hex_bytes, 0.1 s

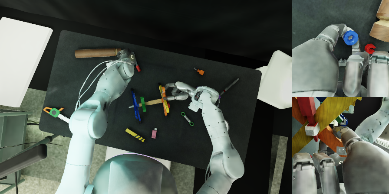R 91 1175 56, -89 22 -40, 15 -68 -72, 23, tips -48 -80 197, -46 -112 198, -27 -79 96, -7 -82 91, 12 -87 82. L -133 1270 251, -51 85 11, 45 15 88, 21, tips -49 80 193, -49 112 194, -26 78 96, -7 82 92, 11 86 82. Camera 1287, 0 100 4, 100 0 0

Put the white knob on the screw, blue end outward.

800800800800800800FFF80080080080080080080080080080080080080080080082C79A76E8507C97DFFFF800800800800800800800800800800800800800800800
